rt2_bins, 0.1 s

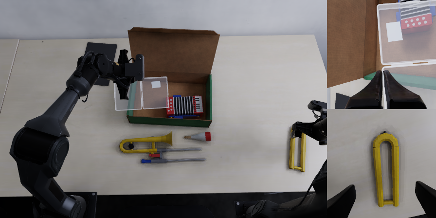R 269 -490 87, 0 1 -100, -20 -98 -1, 91. L 434 127 172, 33 -37 -87, -94 -5 -34, 3. Camera 9 -2 911, 39 3 -92, 5 -100 -1

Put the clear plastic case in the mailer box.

0 128 128 128 128 128 128 23 128 120 125 127 129 125 255
